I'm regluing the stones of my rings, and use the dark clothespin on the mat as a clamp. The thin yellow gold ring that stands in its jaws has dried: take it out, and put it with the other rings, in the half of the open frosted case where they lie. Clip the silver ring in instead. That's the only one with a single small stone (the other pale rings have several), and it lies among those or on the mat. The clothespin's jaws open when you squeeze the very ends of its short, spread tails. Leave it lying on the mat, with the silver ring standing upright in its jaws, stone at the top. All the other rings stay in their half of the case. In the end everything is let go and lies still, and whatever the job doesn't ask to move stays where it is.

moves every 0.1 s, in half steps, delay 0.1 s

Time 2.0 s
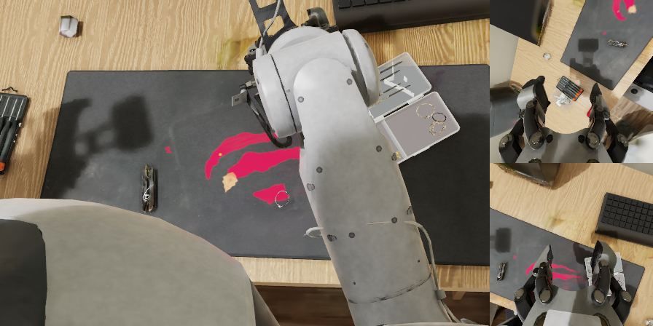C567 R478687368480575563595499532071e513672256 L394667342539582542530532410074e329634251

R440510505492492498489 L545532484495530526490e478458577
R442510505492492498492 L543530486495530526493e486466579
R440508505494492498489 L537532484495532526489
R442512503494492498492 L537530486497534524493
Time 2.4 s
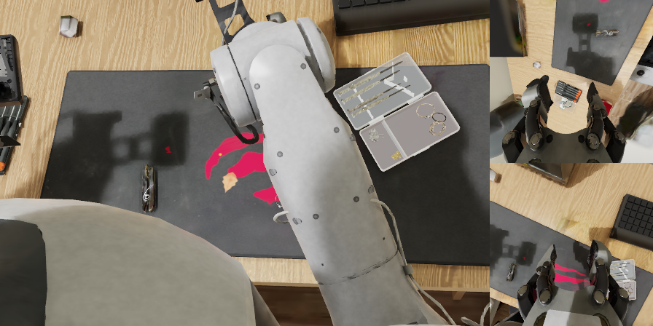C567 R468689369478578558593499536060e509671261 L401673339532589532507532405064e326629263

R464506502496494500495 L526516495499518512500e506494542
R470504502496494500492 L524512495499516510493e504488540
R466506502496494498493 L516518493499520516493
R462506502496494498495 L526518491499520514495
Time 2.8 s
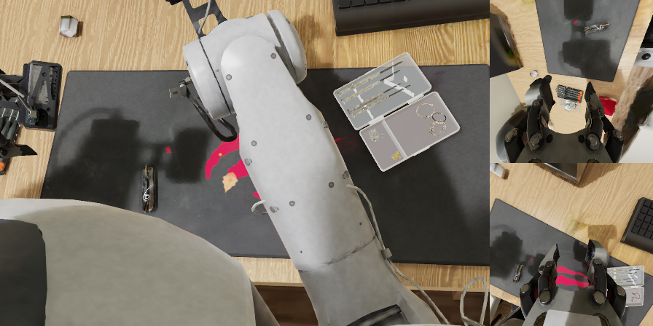C567 R460691369476580555592500540049e506671264 L406677337526593526488530405055e328629273

R476502501 L518510493498510506500e503490528
R482502503498498500493 L514508495500508504494e497478526
R482504501498498500493 L504510498501510510495
R480502501 L510510495500510508500
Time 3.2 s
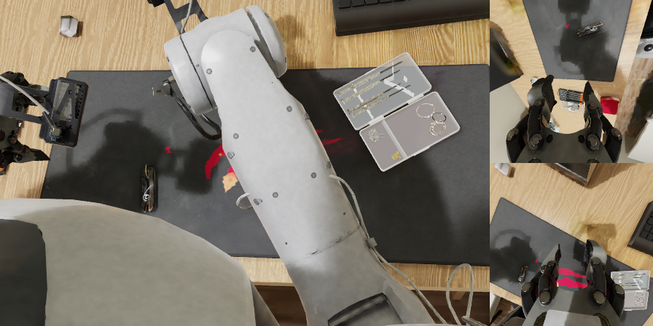C567 R456692369475581553591500542042e503670266 L410680335522595524478528407049e330629278

R482502501498498500500 L512506495500510506500
R484502501 L510506495500508506500e499478526
R484502501498496500500 L510508497500508504500e498472528
R484502501 L502506500500508508500
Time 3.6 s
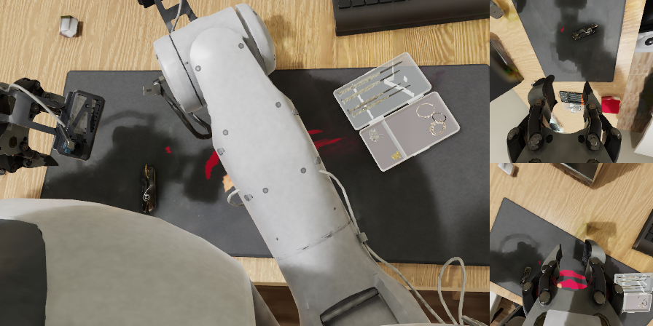C567 R453693369475582551590501543040e502669268 L412681334520595522471527408048e331629282

R488500501 L502504498500506504500
R494498500 L506502500
Le496486508
Le496486508
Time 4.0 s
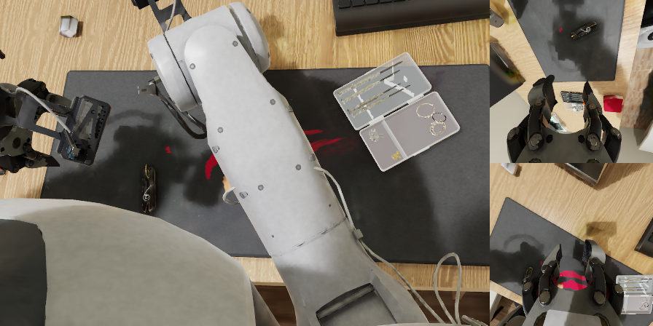C567 R451693369474582550590501544040e501669268 L413682334519596522468527409048e331627284

L496500502
hold
hold
hold
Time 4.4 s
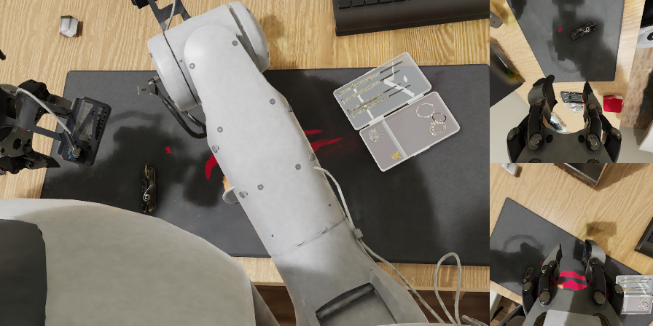C567 R451693369474582550590501544040e501669268 L413682334519596522468527409048e331626285

hold
hold
hold
hold
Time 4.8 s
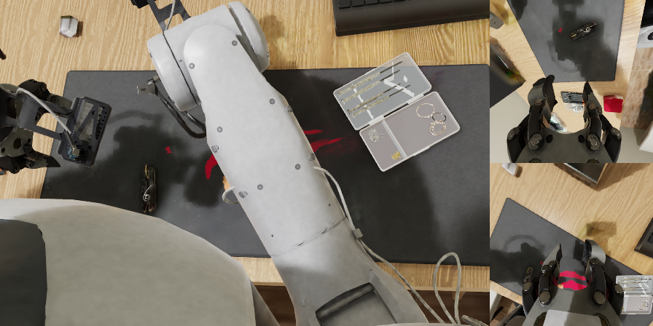C567 R451693369474582551590501545040e501669269 L413682334519596522468527409048e332626286

R494502492490496499500 L512510493501512510495
R487504485482490499500 L523522485501526518495
R485500485482488501500 L537528478501534518493
R491500486484490501500 L533526482501532518495e535500550
R496500492490496501500 L521516489501520512500e518482543
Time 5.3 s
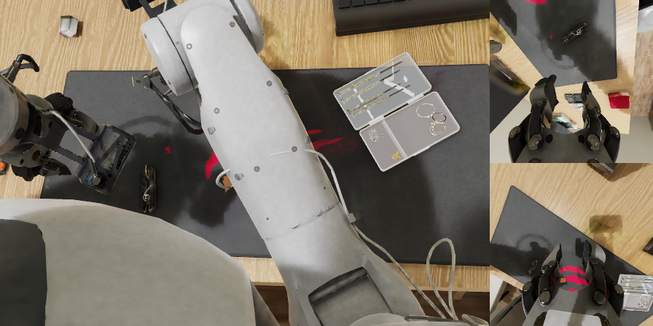C567 R448694366471588539586506550040e500667273 L417687331511597520449523417041e337629291

R496500494490496501494e546490540 L514510493505518510500
R493502490488494501494e583480562 L516514491505520512500
R510504499492492494500 L519514487503520510500e522492533
R510504501496496496500 L514508491500512506500e514478529
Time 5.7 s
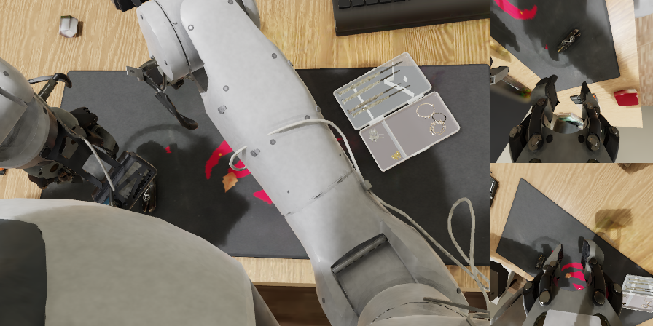C567 R445694363468590530584513553034e507665280 L421690329506598521437520425040e341628297

R506502500496498496500 L506506496502510506494
R500504494494496498500e529484526 L510508493504512506494
R504502498494496498500 L512508491502514506500e513484523
R502502498494496498500 L512508491502514506500e514474529
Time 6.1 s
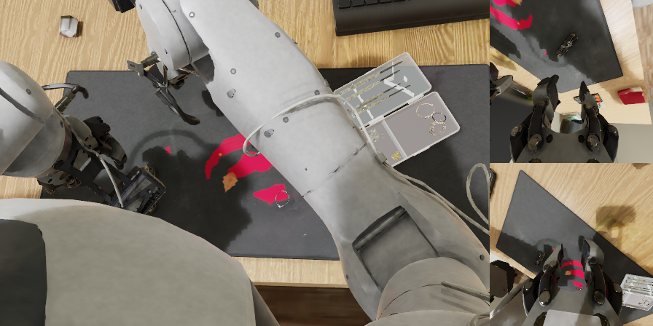C567 R445695363468591525583514555034e513662286 L422692327503597522430518431035e343626301

R500502494494496498500 L508506498504514508500
R502502496 L508506494502510506500
L506502496
Re515490511 L502500500e500486508
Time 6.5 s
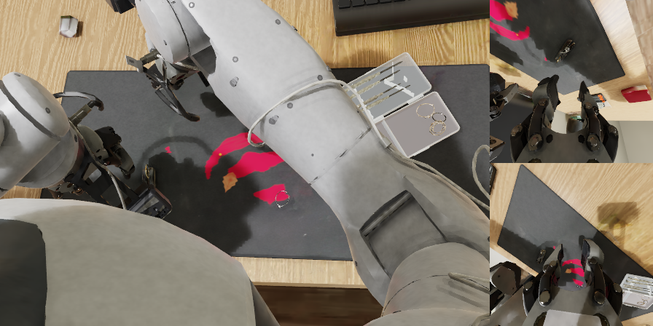C567 R444695362468592521582515556034e516660289 L424693326501597524425516436035e345623305

Re515490511 Le498486508
R506500504
hold
hold
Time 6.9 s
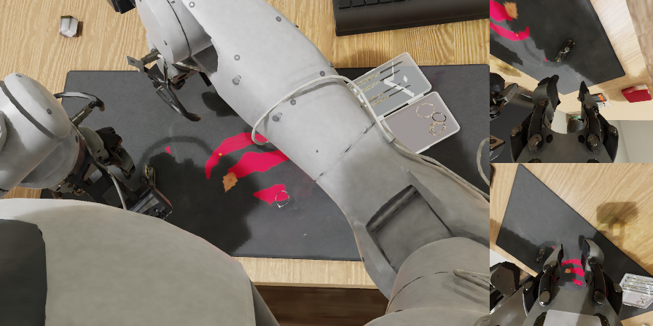C567 R445695362469592522582515556034e517659290 L424693326501597524424516437035e346622306

hold
hold
Re523484519
Re542466532
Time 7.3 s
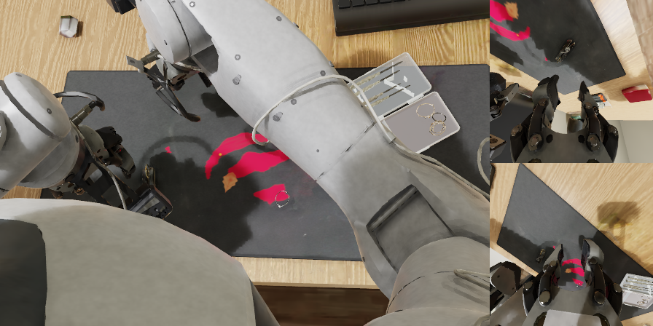C567 R444695361468592521582516556034e518658290 L424693326501597524424516437035e346622306

R508500506e548456539
R506500504e546450540
R506502502e548444543
R508504502e549434545
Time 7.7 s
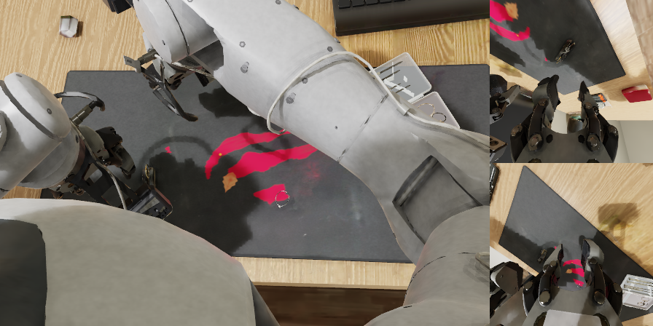C567 R443694362467592521581516557034e525651296 L424693326501597524424516437035e346622306

R512506501e547428546
R514506501e543422546
R514506501e538416544
R516506503e532412542
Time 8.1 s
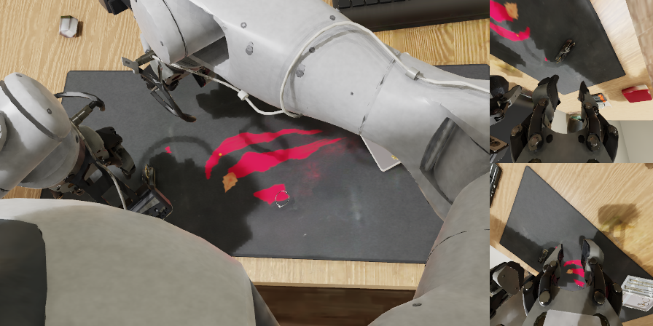C567 R443694361467592521580516557034e531641303 L424693326501597524424516437035e346622306

R516506503e526410541
R518506505e520406539
R518506505e512404535
R518506507e506402534
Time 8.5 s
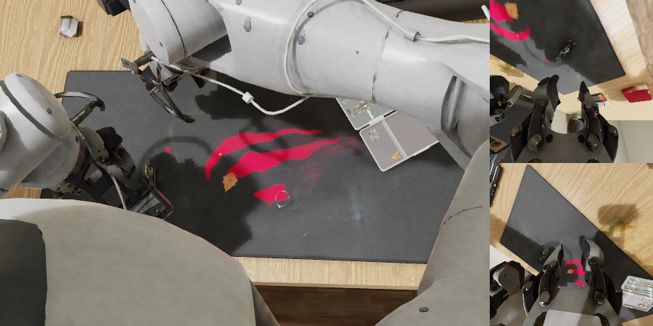C567 R442694361467592521580516558034e534628309 L424693326501597524424516437035e346622306

R516504505e498398532
R516502507e490394531
R514502507e483394527
R514502507e475394523
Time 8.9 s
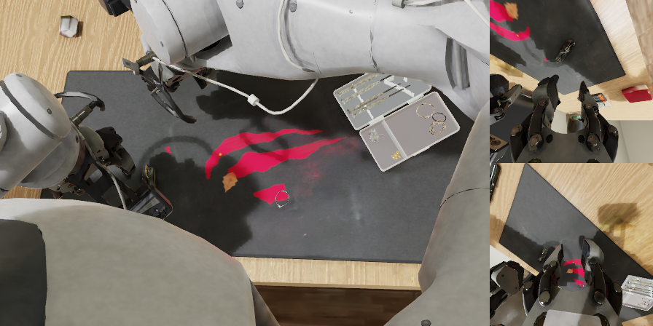C567 R443695361467592520580516557034e534615314 L424693326501597524424516437035e346622306

R515502509e467394520
R515502509e461394516
R517500511e453394513
R517500513e446398507
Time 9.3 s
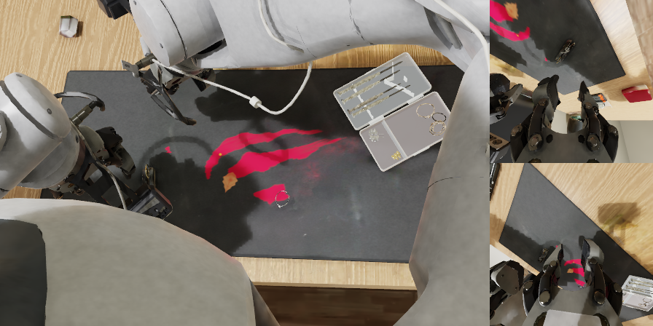C567 R443695360467592520580516558034e529602317 L424693326501597524424516437035e346622306

R517498515e450414503
R515498515
R513498513
R511498511500506502500
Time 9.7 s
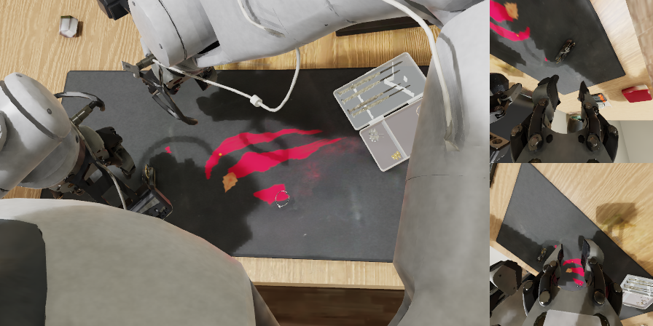C567 R443695360468593520580515559034e524593318 L424693326501597524424516437035e346622306

R511498511498508502500
R510500505498508502500
R506502500496506502500
R502502496
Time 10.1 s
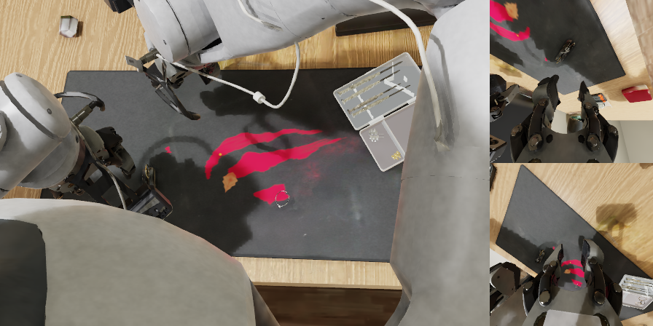C567 R444695362468592522581515557034e523590318 L424693326501597524424516437035e346622306

hold
hold
hold
hold
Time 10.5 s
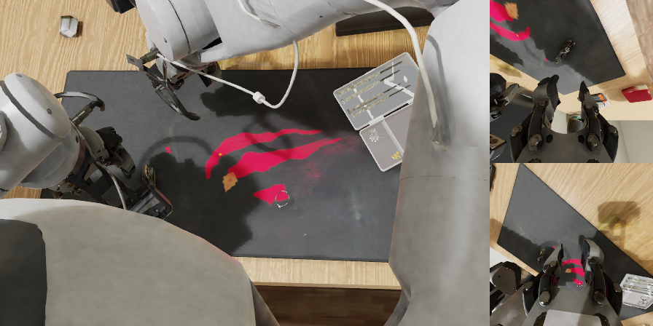C567 R445695362468593520581516556034e522589318 L424693326501597524424516437035e346622306

hold
R491504486490508497500 L506506494502510504500
R482508471477516491500 L511512489506520508500
R472508463473516489500 L513516485507524510495
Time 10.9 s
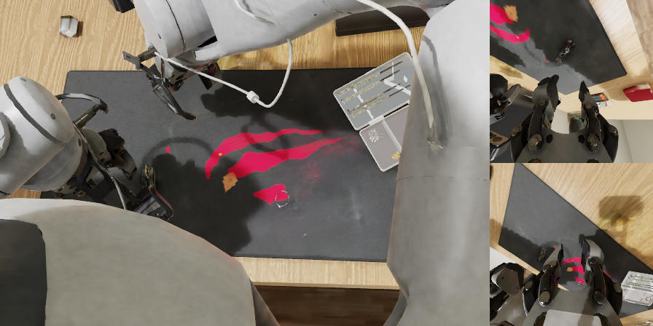C567 R445696360471594517584517551034e520590318 L425694326500597526421516441035e347622307

R468508466474516491500 L513516483507526510495e526482529
R468508466475518491495 L513516483507526510500e528474533
R470510464473518489495 L511512489509526510500
R470510462473518489500 L513514485507524510500
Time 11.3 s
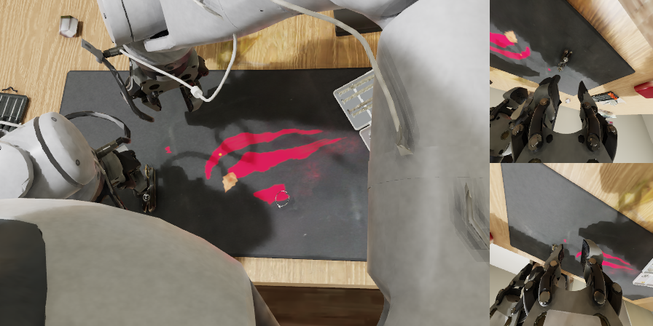C567 R440698353480598501592518536031e512593319 L428697323499595531411513456030e352620311

R470510466474518491500 L513516483507524510500e535486526
R470510464474518491500 L515518483507524510500e540480530
R470510466473518489500 L512516491509524512500
R470510462475518491500 L511518489507524510500
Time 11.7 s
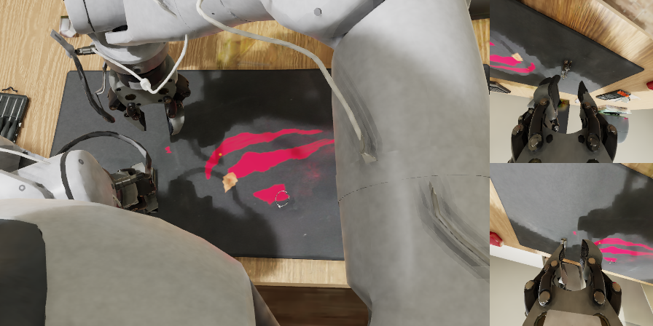C567 R436700346486598485597517519030e503597319 L431700320498593536404509473030e359619316

R476512465480516493500 L511520487505522510500e539486522
R485510473484510495500 L507516488502514506500e539474526
R489510481490506497500 L504508498504512506500
R493512480494504496500 L502508500504510504500
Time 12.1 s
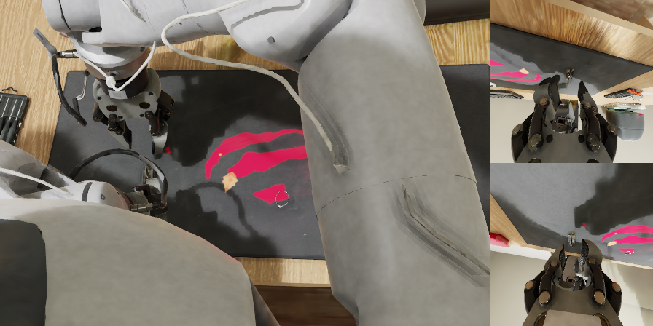C567 R432702340489596473599514508030e497602318 L433703318498592539401504486030e366617320

R497512480494504498500 L504510498504508504500
R497510482494502498500 L502510494502506504500e537470520
R497510486494502498500 L502508494500506502500e543458524
R497508486494504498500 L500504504502508504500
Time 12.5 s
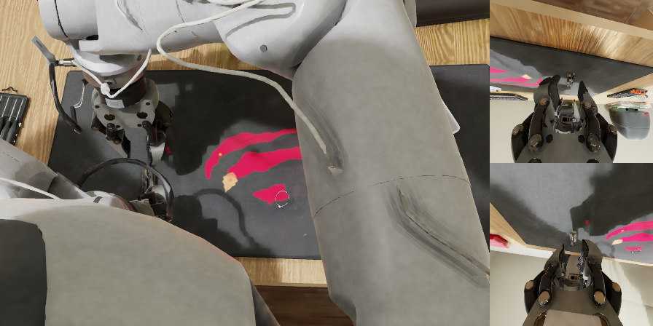C567 R431704338489595470599513506030e495604318 L434705316499592540401503490030e370614322

R497508484496504498500 L500506502502506504500
R497508486 L502506498e535476512
R497504490 L502504498e529476510
R498500494e492496498 L500498504
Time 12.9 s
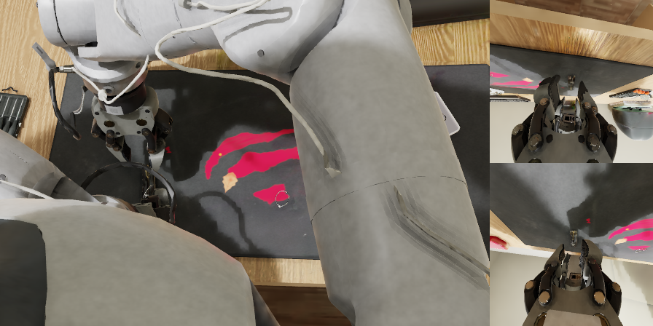C567 R431706336490594469599512504030e495605318 L434707316499591541400502493030e375610324

R498500496e492496498
hold
hold
hold
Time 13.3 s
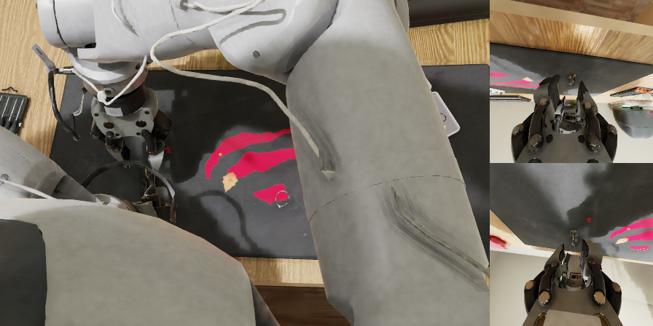C567 R431706335490594468599512504030e494604317 L434706317499591541400501494030e377609325

hold
R500508496498502500492 L496506506
R500516496498502500492 L495512512502502500500
R500518498500500498488 L493514514e520476507
